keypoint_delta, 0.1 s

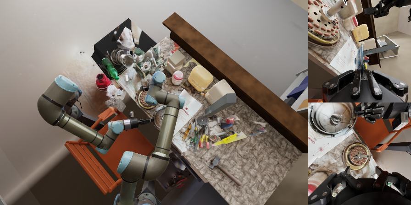R -34 1175 410, -22 97 8, -97 -22 -10, 88. L -9 1239 198, 95 24 20, 28 -93 -21, 7. Camera 1381, 0 96 26, 100 0 0

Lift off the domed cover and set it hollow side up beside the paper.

R493506501509498497508506492 L502523497499487508507475502
